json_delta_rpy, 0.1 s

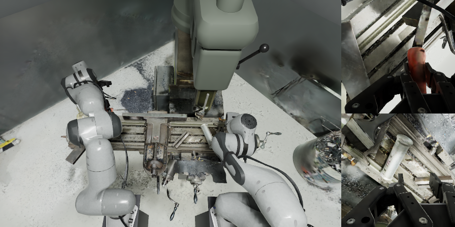R 368 -255 262, 23 9 -97, -68 73 -9, 43. L 572 454 187, -38 -35 -85, -50 -70 51, 26. Camera -86 24 1263, 51 1 -86, 3 -100 1

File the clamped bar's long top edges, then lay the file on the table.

{"right": {"grip": 0.50}, "left": {"position": {"x": -1.1, "y": 2.3, "z": -3.6}, "grip": 0.00}}
